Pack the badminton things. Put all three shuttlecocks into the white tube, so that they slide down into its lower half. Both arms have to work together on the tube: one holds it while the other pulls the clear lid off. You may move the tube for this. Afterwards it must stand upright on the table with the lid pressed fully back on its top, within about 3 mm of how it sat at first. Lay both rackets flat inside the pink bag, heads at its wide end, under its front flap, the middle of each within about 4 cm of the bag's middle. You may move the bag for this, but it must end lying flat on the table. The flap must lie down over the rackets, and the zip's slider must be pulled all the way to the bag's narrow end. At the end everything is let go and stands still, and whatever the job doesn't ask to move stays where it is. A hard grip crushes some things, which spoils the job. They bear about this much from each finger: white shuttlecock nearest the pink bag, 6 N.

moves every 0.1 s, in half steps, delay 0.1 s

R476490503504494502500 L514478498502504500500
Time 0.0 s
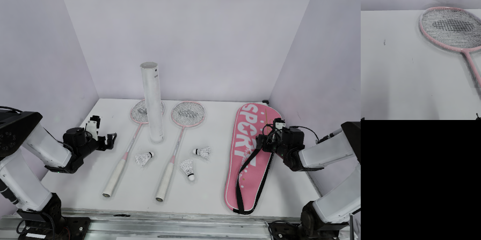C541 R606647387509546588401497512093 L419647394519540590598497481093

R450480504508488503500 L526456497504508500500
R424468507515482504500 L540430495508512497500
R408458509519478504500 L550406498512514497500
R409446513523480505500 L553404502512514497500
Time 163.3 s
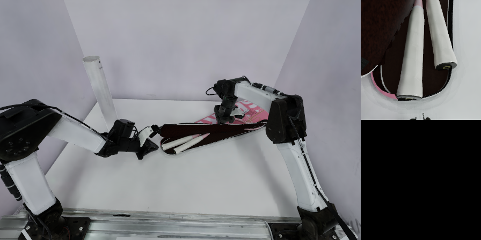C541 R555650409498599514481486597002 L480652375569562537548500412008

R510498499501502494499
R508498499501502494499
R508498499501500494499
R508498499501500494499
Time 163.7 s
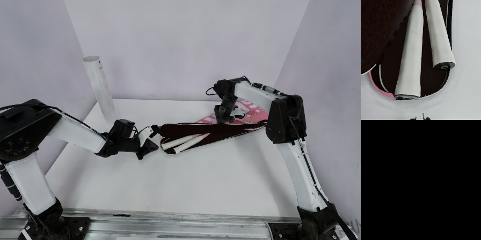C541 R555650409498599514482486597002 L480652375569562537547500412008

R508498499
R506498499501496494499
R506498499499496494499
R506498499499496494499
R506498499500496496499
R504498502
R504498502
R504498502
R504498502
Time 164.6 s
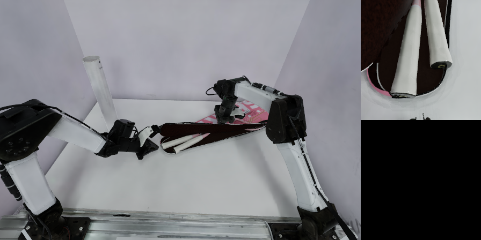C541 R556650409499599514483486598002 L480652375569562537547500412008

R504498502
hold
hold
R500504500
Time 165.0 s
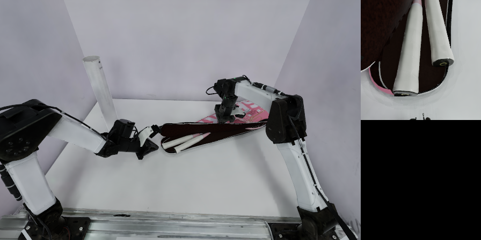C541 R556649409499599515482485597002 L480652375569562537547500412008

R500504500
R500504500 L519462526510500487500
R500504498 L536426552521498473500
R500504498 L532456549521496471500
R500504498 L521490540517494470500
R500504498 L503534522509492475500
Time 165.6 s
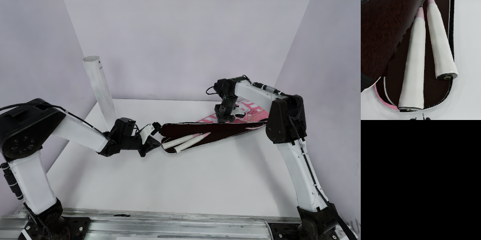C541 R556649409499599515482485597002 L484650379573554541547502412008

R500504498 L493542509504492481500
R500504498 L499534510502492486500
R500504498 L509516523507494487500
R500504498 L520496534508494487500
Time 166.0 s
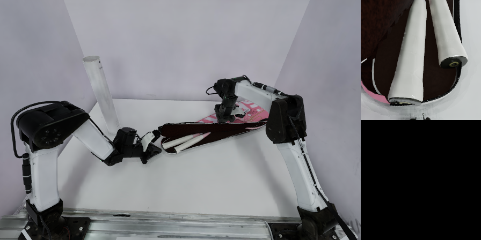C541 R556649409499599515482485597002 L483662377574554540549498413008

R500504498 L527486537507494489500
R500504498 L533476540505494491500
R500504498 L535478540503494494500
R500504498 L541480539503494496500
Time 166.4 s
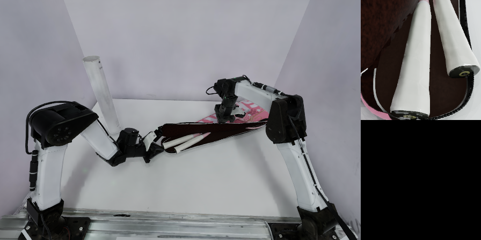C541 R556649409499599515482485597002 L487662381575551541549498413008

R500504498 L543482541502494496500
R498504498 L543486541502494496500
R500504498 L541486539502494496500
R498504496 L543478541505494493500
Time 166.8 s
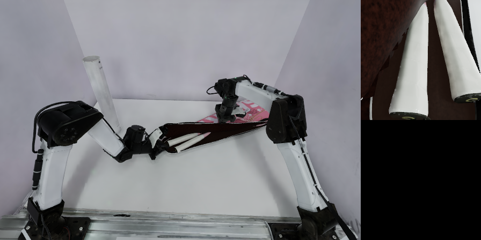C541 R557649409500599515481485597002 L492662384576551541548499413008

R498504498 L547472543507496491500
R493504495 L539472536507496493500
R485504492 L529472527505496493500
R475504489 L520472518505496493500
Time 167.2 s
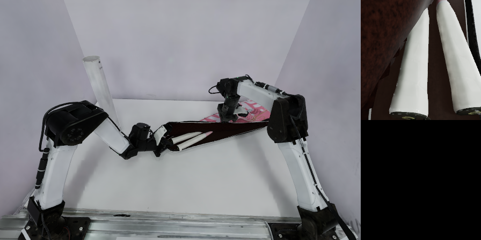C541 R560649411503599516484485597002 L496662388576550542549499413008

R472504487497496504499 L518472516505496493500
R474504487497496504499 L522464517509498489500
R475504489 L526454519512500486500
R475504489498498504499 L506452503514500486500
R477504491 L488450487514500486500
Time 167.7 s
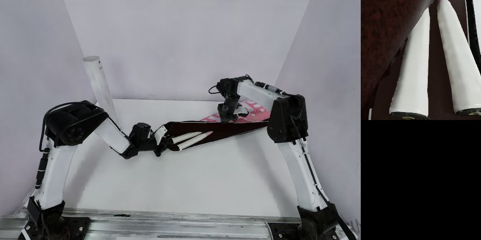C541 R560649411503599516484484597002 L496662388576550542549499413008

R479504490 L459462491511492491500
R481502490498496504499 L435472496505482493500
R492498499 L417480510502474498500
R503496506 L425482517502474498500
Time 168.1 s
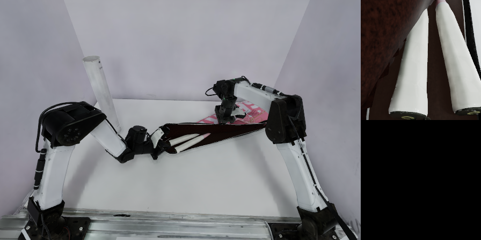C541 R556650408503599515482486597002 L492662384575550543550498414008

R513496508 L435494496497462504500
R519496510 L442510473489450511500
R519496510 L458518449484442518500
R515496508 L476524432479440523500
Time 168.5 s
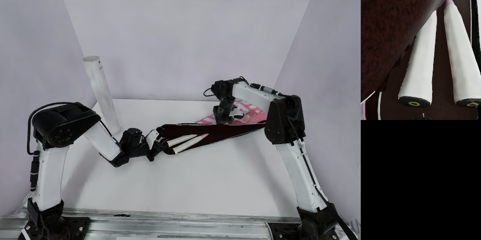C541 R555650408502599515481486597002 L486662380567553552562499422008

R515496508 L489512445484448518500
R513496508 L498504452486458516500
R507496505 L504492467490466513500
R502496504 L518480470491472511500
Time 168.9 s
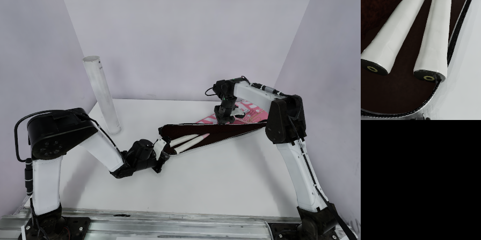C541 R557650408502599515480486597002 L492663370555561558572500431008

L521478475493478509500
R498498502 L539474487497486504500
R498498502 L547470506502488500500
R496498502 L551468518503490496500
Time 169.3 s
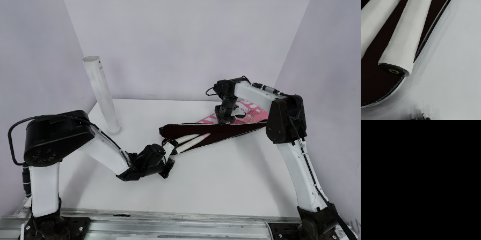C541 R557650409502599515480486597002 L500661364551564557574500433008

R496496502 L550480530505492495500
R496498502 L541502535502494498500
R496498502 L515510542502492500500
R498496502 L497504545502492500500
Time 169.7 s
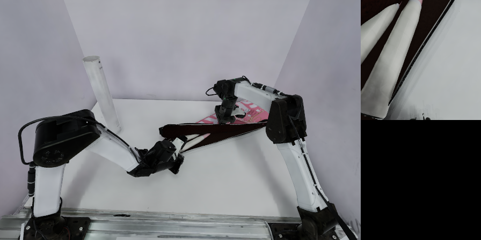C541 R557650409502599515480486597002 L509659367554562558574499432008

R498498502 L483496540502494500500
R498498502 L477490545502494500500
L475490547
L477490545
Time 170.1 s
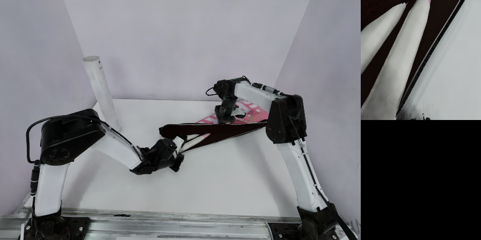C541 R557650409502599515480486597002 L508660371552562559575499434008

L477490545504496500500
L473490546504494500500
L480490537504494500500
L487490528504496500500
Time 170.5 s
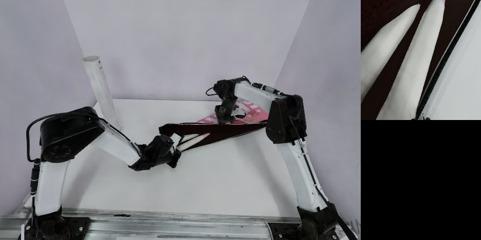C541 R557650409501599515482486597002 L505660375551563559576499435008

L491488523504494498500
L491484525506492497500
L489480505506498497500
L484476488506504497500
L487472457504522498500
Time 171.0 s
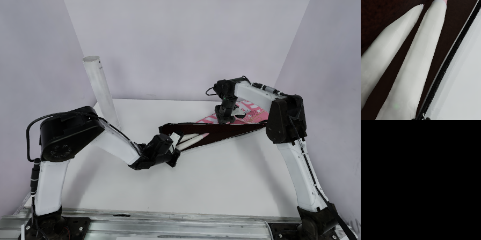C541 R557650409501599515482485597002 L504661375551563559576499436008

L484466435506536497500
L467454444505550495500
L451450460507558493500
L436454488507548493500
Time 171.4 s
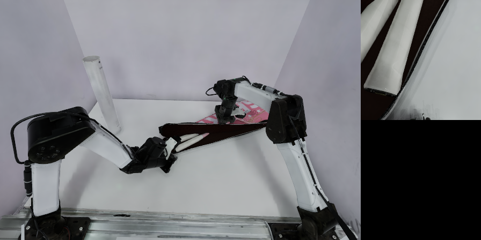C541 R557650409501599515482485597002 L500661366558565549565499424008

L429460511507532495500
L441466513507524495500
L456472503506520497500
L462478503506512497500
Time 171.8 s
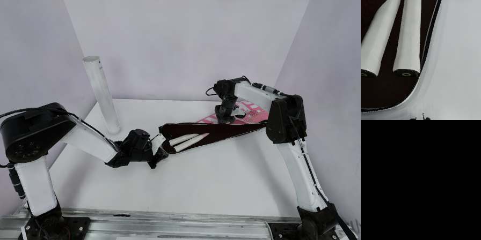C541 R557650409501599515482486597002 L491657368565564541554498416008

L464482504504506498500
L466484506504500498500
L469484508
L469482510504496498500
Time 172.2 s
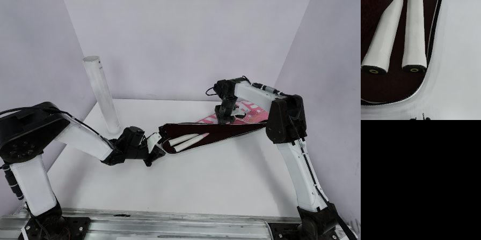C541 R557650409501599515482486597002 L487655369567563539552498414008

L469484510
L469484510
L469486510504496500500
L474488505
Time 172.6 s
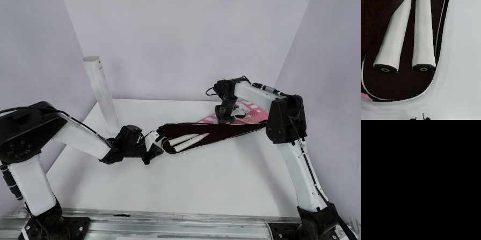C541 R557650409501599515482486597002 L485654371567562541553499416008

L478490501
L482490500
L482492500
L482490500
L482490500
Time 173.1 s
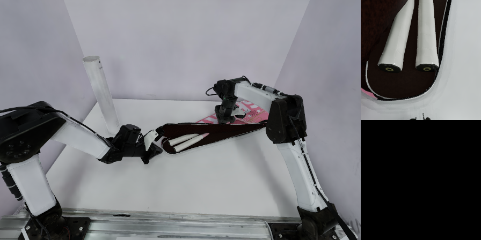C541 R557650409501599515482486597002 L485654371567562541554499416008

L484490500
L490494501
L496500500
L498506498
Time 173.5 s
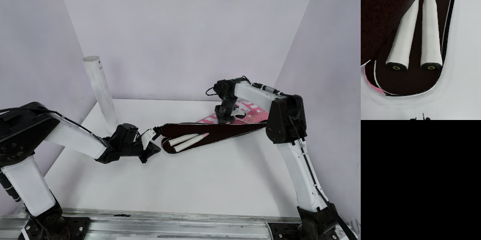C541 R557650409501599515482486597002 L483652371566561543554500416008

L500506498
L500506498
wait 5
R498496498508500501499
R496496498519500504499
R492494499529502505499
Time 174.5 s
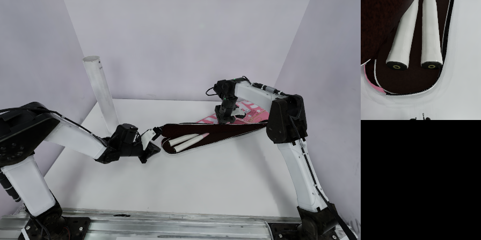C541 R557650408501599517481484597002 L482652371566561543554500416008

R491492507537504506499
R484492516543506507499
R479492523547506508499
R475492525549508508499
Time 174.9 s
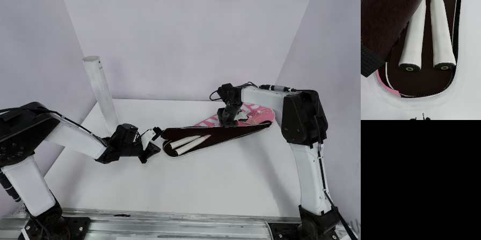C541 R558650405498595530480470593002 L482652371566561543554500416008

R471492528550508510499
R469492530552508510499
R469492530552508510499
R471492530552508510499
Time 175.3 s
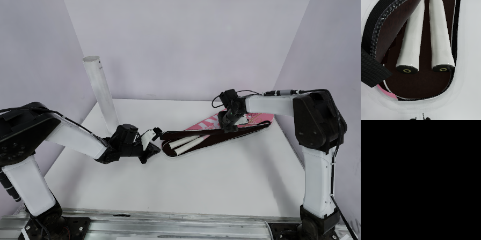C541 R557651404494588547482453586002 L482653371566562543554500416008

R471492530552508510499
R473494529552508510499
R475496529554510512499
R477496527550510510499
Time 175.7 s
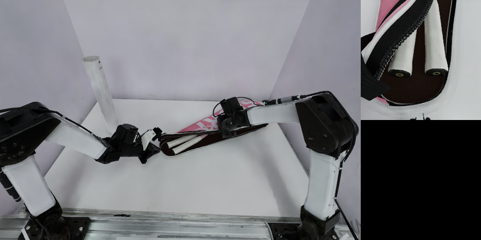C541 R554652404491577563484436575002 L482653371566562543554500416008

R481496524548510510499
R485494522535508508499
R488494522525508505499
R490492519517508504499
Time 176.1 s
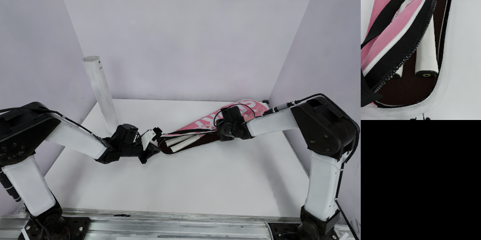C541 R553652405489567573487426566002 L482653371566562543554500416008

R490492519515508504499
R490492519515508504540
R490492519515508504540
R492494517512508503534
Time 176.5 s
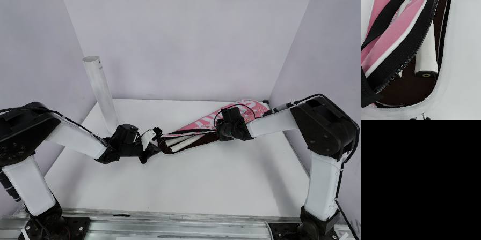C541 R551650406488563576488423562040 L482653371566562543554500416008

R503510510504508500505
R509518505498506496500
R510516501496504497500
R508508499
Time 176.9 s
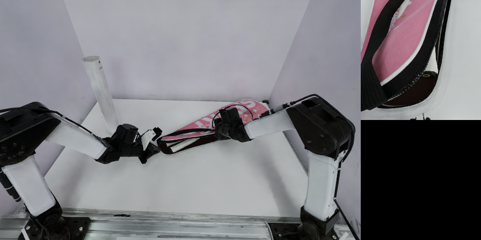C541 R551651407490561578490421561044 L482653371566562543554500416008

R504500500
R508506479
R509512459
R515512428
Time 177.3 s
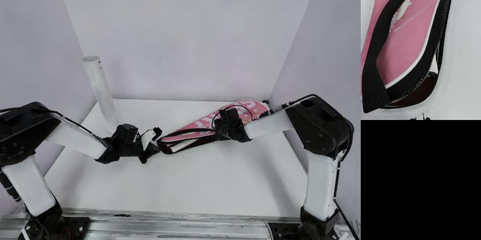C541 R552653406491562578490422562044 L482653371566561543554500416008

R515502410
R520474431511490493522
R528458464520482485522
R541462493525474473514
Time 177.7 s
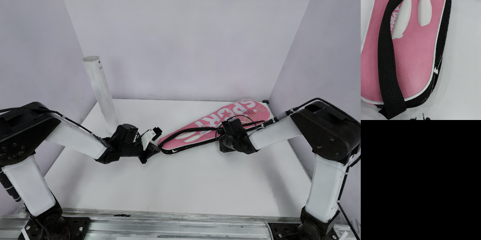C541 R556656393492564576485424563065 L482653371566561543554500416008

R551474506524468463500
R556476513523466459500
R552474516523462457500
R544470515523456457500
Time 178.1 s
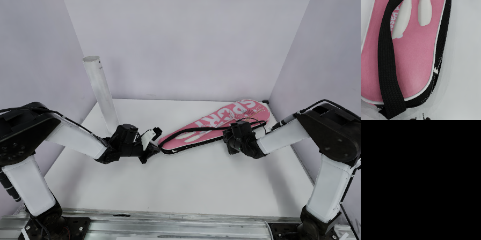C541 R565656394495560580464424555065 L482653371566561543554500416008

R542470513525454457500
R542470513525452457500
R540470513525452455500
R538470514525450455500
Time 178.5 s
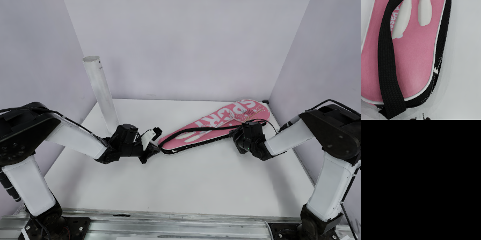C541 R575656397494556583441431542065 L482653371566561543554500416008

R536470514525450455500
R535474510525450455500 L492490519497506506500
R535476508525450455500 L485480540495510513500
R531478506523452457500 L482468565492516521500
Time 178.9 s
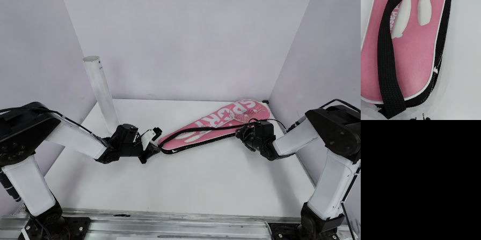C541 R583654399491550586422443526065 L481653372566563541553499415008

R527482505521454459500 L483456581491522527500
R517486504518460466500 L485470560487526528500
R516492500516460464500 L501494544480528535492
R520498500514458464500 L518512530476530539492
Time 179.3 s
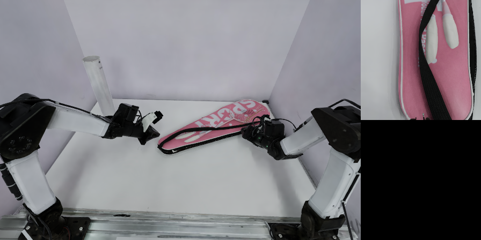C541 R589651402488545588410457510065 L481643389563568538548504412001

R518502498512462468500 L525516521476528535500
R518500498513464470500 L534514518480526533500
R512498501515464470500 L545514509480526531500
R512494503515464470500 L560510513480526531500
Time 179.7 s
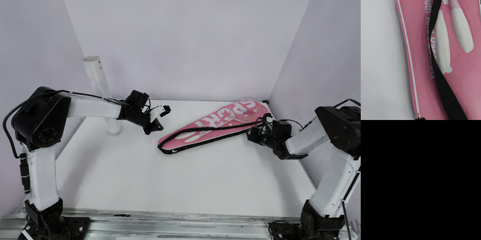C541 R595652402484545588404471498066 L487644397556578527538504408000

R519492504516462468500 L568510514482524530500
R523490507516462468500 L564512512480524533500
R519486510517462470500 L549512506482520532500
R533490520518462470500 L528526499483516530500
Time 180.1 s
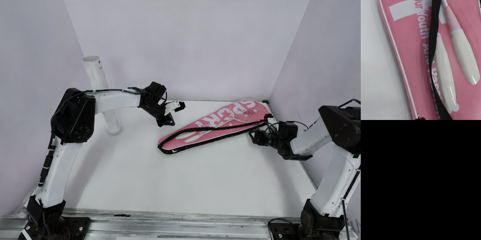C541 R600654402482545588402483488066 L500644404552583518528503404000

R546494529518462470500 L508542485483512528500
R541498525515466476500 L493540477485508524500
R539502525510472483500 L489538479488506520500
R529504521507474491500 L487530479492504515500
